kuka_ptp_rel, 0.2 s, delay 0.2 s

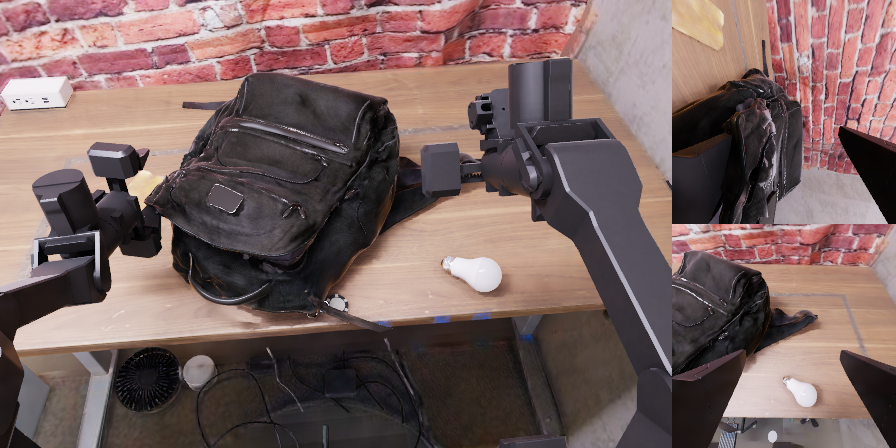R joints 0 69 73 -43 1 0, 352 -252 287, 77 -1 -64, 0 -100 1, 86. L joints 4 93 47 33 18 -87, 474 225 194, 94 -26 -21, 21 -4 98, 86. Camera -120 -25 739, 65 -4 -76, -9 -100 -2

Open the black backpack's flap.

L: PTP_REL {A1 -0.48, A2 -0.65, A3 2.25, A4 -2.73, A5 -0.33, A6 -0.06}
